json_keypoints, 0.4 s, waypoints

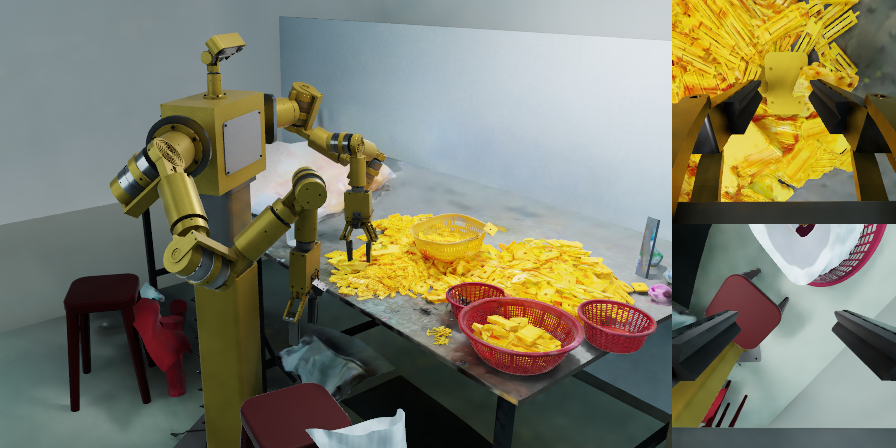R 417 -462 117, -4 0 -100, -1 -100 0, 90. L 352 157 53, 5 -4 -100, -100 -6 -4, 50. Camera 940 -1675 873, -32 88 -34, 94 34 0
{"right": {"points": [422.1, -462.9, 236.7, 418.0, -407.2, 117.0, 416.7, -517.6, 116.6]}, "left": {"points": [346.7, 162.6, 172.4, 317.5, 155.2, 51.1, 387.1, 159.7, 54.2]}}

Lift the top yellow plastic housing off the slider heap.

{"right": {"points": [422.2, -462.7, 236.8, 418.1, -407.1, 117.1, 416.8, -517.5, 116.8]}, "left": {"points": [345.9, 161.5, 151.6, 316.0, 153.9, 30.3, 387.1, 158.7, 33.5]}}
